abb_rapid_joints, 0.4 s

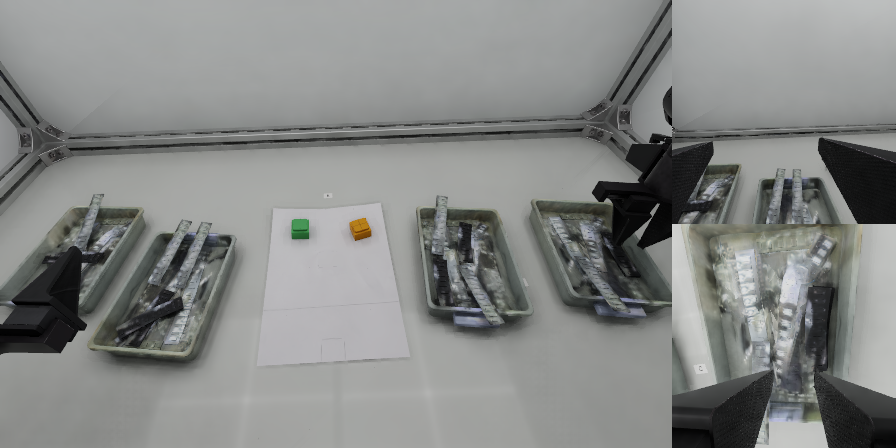R joints -25 119 92 -69 2 -14, 335 -454 79, -11 2 -99, -16 -99 0, 35. L joints -2 1 1 1 1 0, 240 284 206, 100 -5 0, -5 -100 1, 88. Camera 35 -21 456, 69 0 -73, -3 -100 -3
T_ROB_R: MoveAbsJ [-25.0,119.0,91.8,-68.6,1.7,-14.5], vmax, fine, tool0;
T_ROB_R: g_MoveTo 34.8;
T_ROB_L: MoveAbsJ [-2.0,1.4,0.5,1.1,1.4,-0.1], vmax, fine, tool0;
T_ROB_L: g_MoveTo 88.0;

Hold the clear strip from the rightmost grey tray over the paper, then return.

T_ROB_R: MoveAbsJ [-21.5,117.3,88.8,-71.8,2.4,-10.8], vmax, fine, tool0;
T_ROB_R: g_MoveTo 35.6;
